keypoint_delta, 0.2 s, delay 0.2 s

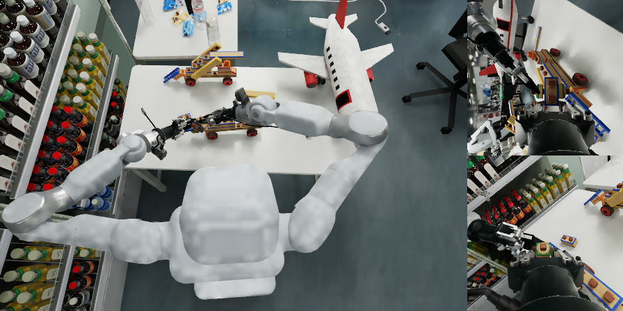R -144 1016 504, -84 53 11, 41 51 76, 31. L -182 1038 503, 62 53 58, -37 85 -38, 31. Camera 1216, -1 95 32, 100 1 0

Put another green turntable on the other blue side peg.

R499505497514516521488485475 L501497501512471513489524489
